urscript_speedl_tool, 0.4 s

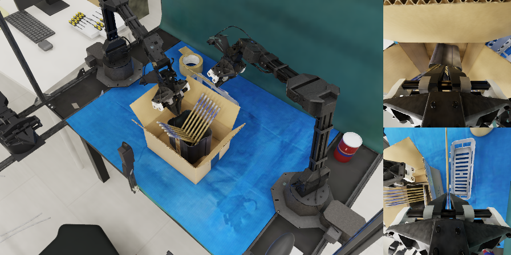R 97 876 887, -37 92 9, 74 24 63, 4. L -57 931 793, 21 94 -25, 65 5 75, 0. Camera 1074, 0 79 61, 100 0 0

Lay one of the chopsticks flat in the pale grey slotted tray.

speedl(in_tool([0.001, 0.049, 0.037, 0.00, 0.00, -0.22]), a=5) # right
rq_move(255) # right
speedl(in_tool([0.001, 0.000, 0.000, 0.00, 0.00, 0.00]), a=5) # left
rq_move(255) # left
